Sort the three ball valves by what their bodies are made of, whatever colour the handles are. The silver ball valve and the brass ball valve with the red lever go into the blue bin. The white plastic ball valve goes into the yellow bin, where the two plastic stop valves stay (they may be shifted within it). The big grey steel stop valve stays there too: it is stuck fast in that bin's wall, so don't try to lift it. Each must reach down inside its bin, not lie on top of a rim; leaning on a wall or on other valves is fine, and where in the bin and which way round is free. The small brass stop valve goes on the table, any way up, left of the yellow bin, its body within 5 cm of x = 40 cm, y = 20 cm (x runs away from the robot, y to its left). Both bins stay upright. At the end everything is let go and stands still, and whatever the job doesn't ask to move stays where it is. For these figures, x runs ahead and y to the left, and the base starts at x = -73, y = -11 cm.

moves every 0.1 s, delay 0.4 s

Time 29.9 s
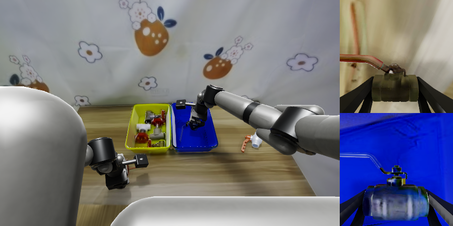C546 R530657382479598503517500599069e569570305 L457659314501600500532499405050e416553268

L501440504
R502488498 L507437508500508500490
R502473498 L514439512500515500490
R510455497498503496500 L532458525501519500490
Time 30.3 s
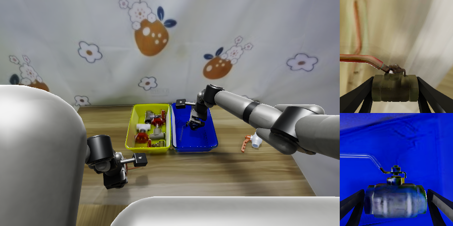C546 R530656383479598504517500599079e569569305 L457653314501600500532500405050e415548267

R520446496497507492500 L546476536502519500490
R538453490496510490509 L559491538501519499490e523514547
R553465485496511490509 L560495536500518499490e529512549
R568485479495511489506 L558492541501518499490
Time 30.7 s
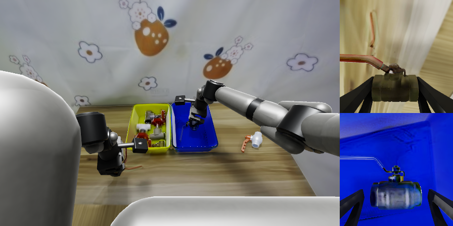C546 R529651383479598505517499599081e571568304 L459634315501600498524498403050e414535265

R571497476494511490500 L561491542502518499490
R568500475494510491500 L561494537501518499490
R565500475495509492500 L561494537501518499490
R565501476496509492500 L559495536500518499490
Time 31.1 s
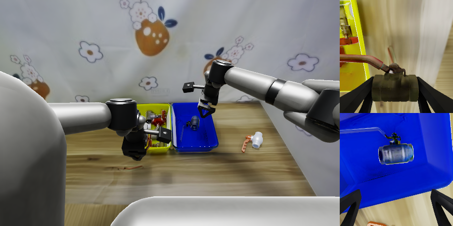C546 R543631379493600503529499596088e583556304 L478630329499600498497498400050e423540281

R566504476496510491500 L559495537500519499490
R562512477495510491500 L556502535501519499490
R555518478495509493500 L553509530501519499490
R540521483497506495500 L540522520500512499490
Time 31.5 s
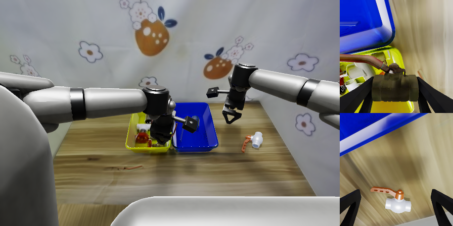C546 R569631370505600497541501591089e594551298 L499630344500600498475498403050e437545295

R529522486497505496500 L529532511499504500490
R513513492498502498500 L517539504
R504505497 L512539502
L509530501
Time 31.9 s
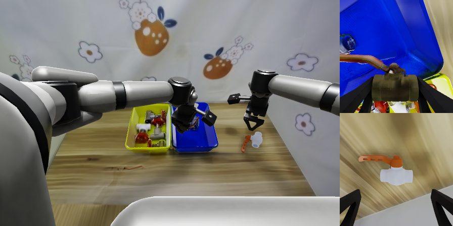C546 R590635363515599491552500586089e601550293 L518634358500600499453499412050e453551304

L506522502
L508513503
L508511504
L508504503
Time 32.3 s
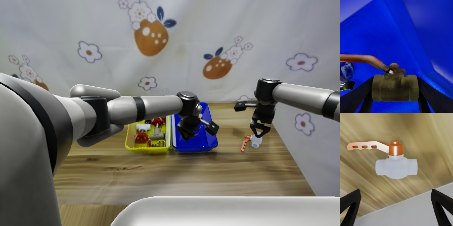C546 R597640360517598488555501584089e602552292 L522650359499600497453497412050e462560306

L506499501
L504498500
L504497500
L504498500
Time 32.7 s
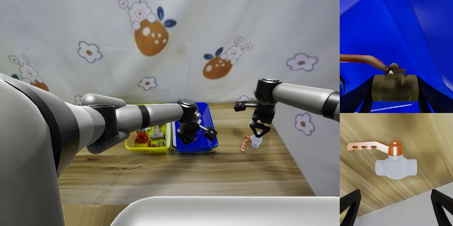C546 R596640360517598488555501584089e602552292 L522657359499600498452498412050e465565305

L504498500
L504498500
L503498500
L501498500
L500498501
L500498501
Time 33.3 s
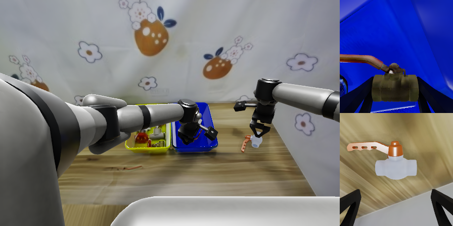C546 R596640360517598488554501584089e602552292 L523658360500600499452499412050e465565305

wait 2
L500499500501500500514
L500499500501500500512
L499499501500500500511
hold
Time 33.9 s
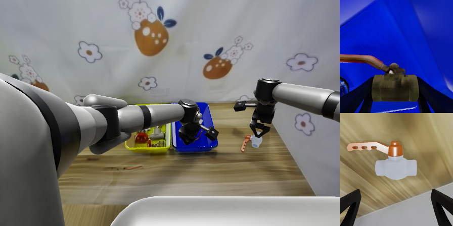C546 R596640360517598488554501584089e602552292 L524658359500600498452499412050e466565305

hold
hold
hold
hold
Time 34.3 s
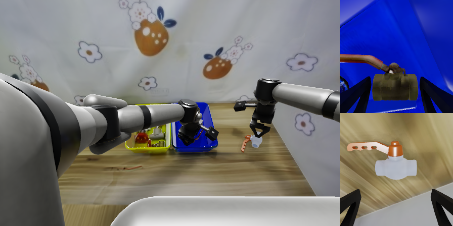C546 R596640360517598488554501584089e602552292 L524658360500600499452499412061e466565305

hold
L500487500
L500475500
L497459499499508502500
L491453498498516504500
L480456497497523505469
L471462496497525506469
L455477492496526506481
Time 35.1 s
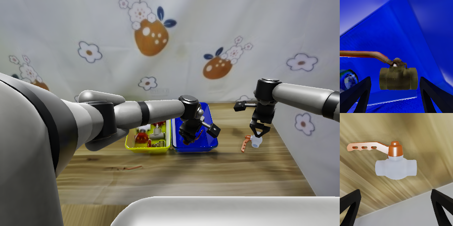C546 R596640360517598488554501584089e602552292 L525651360501600499449500414061e463561306

L446487489496525506500
L438499489496525507500
L438506489497525507500
L446512491498523505500
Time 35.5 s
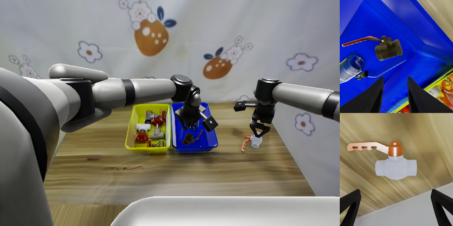C546 R596640360517598488554501584089e602552292 L518634359495600498424495436028e456549306

L449516493498519504500
L462515494498514503500
L474513495498510503500
L488509496499505501500
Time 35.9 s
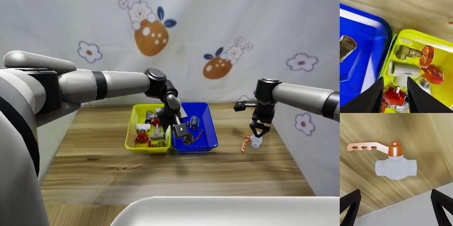C546 R596640360517598488554501584089e602552292 L498634354486599497406486469029e446542302

L496504498
hold
hold
hold
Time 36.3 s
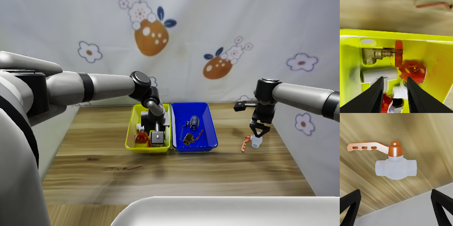C546 R596640360517598488554501584089e602552292 L484639353481598498403481488029e443541300

R501512499500499500500 L497508496
R501524499500497500500 L495515493499500501500
R501523496 L494514492
R503521495 L495513496
R504518498 L497511500
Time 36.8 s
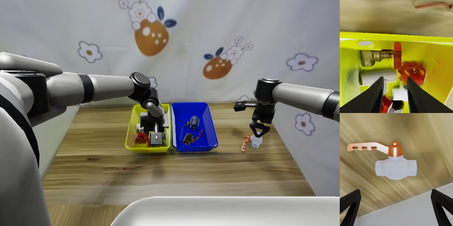C546 R596640360517598489554500584089e601552292 L484640352482598498402481488029e443542300

R504517499 L497511501
R503516496 L500510500
R503511497 L501507502
R503507499 L500506502
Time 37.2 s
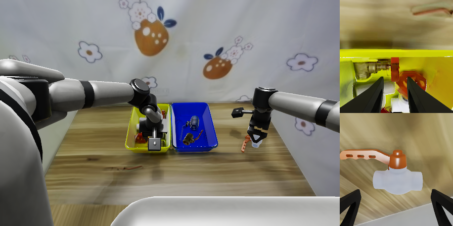C546 R596648360518598489551500586089e600557292 L482645350480598497403480489029e443544300

R503507500 L500505501
R503508498 L501505501
R503509497 L500505501
R503508498 L500506501
